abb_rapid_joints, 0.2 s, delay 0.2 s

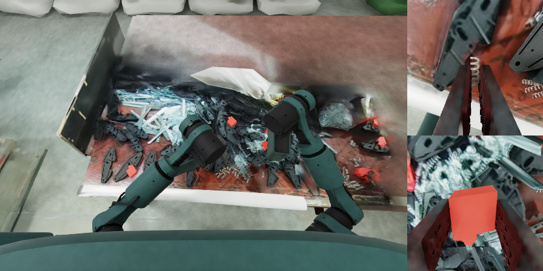R joints 131 -106 56 88 1 -121 -43, 473 -233 82, 12 -5 -99, -98 17 -13, 29. L joints -99 -128 146 -83 20 115 -77, 398 24 55, 1 0 -100, 41 -91 1, 4. Base. Head 0 60. Camera 166 -2 684, 50 0 -87, -1 -100 0
T_ROB_R: MoveAbsJ [130.6,-105.9,56.3,87.7,0.9,-121.0,-43.2], vmax, fine, tool0;
T_ROB_R: g_MoveTo 29.1;
T_ROB_L: MoveAbsJ [-98.6,-128.3,146.1,-82.6,20.4,115.3,-77.4], vmax, fine, tool0;
T_ROB_L: g_MoveTo 4.4;
Set_base [0.0,0.0,0.0];
Set_head [0.0,59.9];

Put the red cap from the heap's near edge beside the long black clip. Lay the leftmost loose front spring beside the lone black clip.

T_ROB_R: MoveAbsJ [130.1,-117.9,51.4,78.7,-1.4,-119.7,-37.7], vmax, fine, tool0;
T_ROB_R: g_MoveTo 12.2;
T_ROB_L: MoveAbsJ [-97.7,-116.9,139.5,-102.7,19.3,123.0,-63.1], vmax, fine, tool0;
T_ROB_L: g_MoveTo 0.0;
